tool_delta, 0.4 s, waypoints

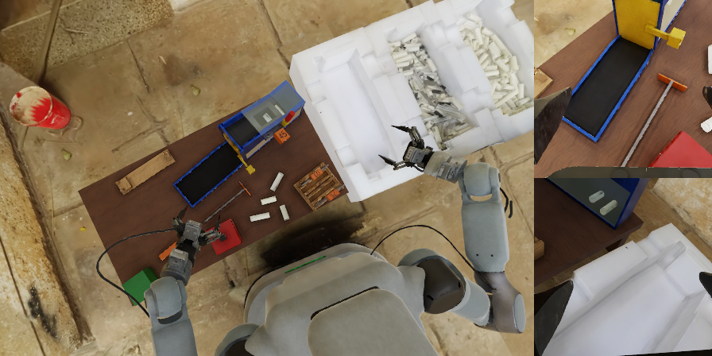R 389 1118 225, -70 53 49, 27 -43 86, 101. L -190 1087 -2, 19 66 73, 95 5 -30, 101. Camera 1493, 0 100 9, 100 0 0

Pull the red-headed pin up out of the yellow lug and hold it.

R540485542513508452500 L588575587482490518500
